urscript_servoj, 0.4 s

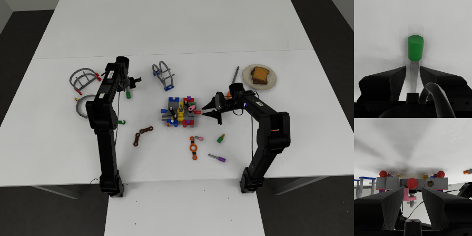R joints 4 104 68 -39 -58 -72, 343 -123 46, 6 87 -49, -100 7 0, 29. L joints -2 134 121 -60 -6 -19, 523 281 20, 31 9 -95, -27 96 0, 25. Camera -170 9 908, 49 0 -87, -3 -100 -2
servoj([0.0656, 1.8150, 1.1856, -0.6739, -1.0170, -1.2513]) # right
rq_move(170) # right
servoj([-0.0402, 2.3315, 2.1065, -1.0477, -0.1083, -0.3239]) # left
rq_move(181) # left

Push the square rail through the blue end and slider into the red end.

rq_move(169) # right
servoj([-0.0394, 2.3343, 2.1120, -1.0487, -0.1091, -0.3231]) # left
rq_move(255) # left
